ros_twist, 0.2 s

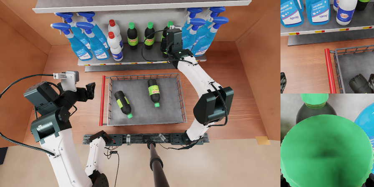R 562 -155 242, 84 -13 -52, -15 -99 2, 64. L 270 296 309, 80 -11 -59, -12 -99 2, 93. Camera 64 27 792, 30 1 -95, -2 -100 -1

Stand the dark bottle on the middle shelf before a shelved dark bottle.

right_twist: {linear: {x: -0.002, y: 0.001, z: -0.004}, angular: {x: 0.00, y: 0.00, z: 0.00}}
right_gripper: {position: 0.023}
left_twist: {linear: {x: 0.000, y: 0.000, z: 0.000}, angular: {x: 0.00, y: 0.00, z: 0.00}}
left_gripper: {position: 0.093}
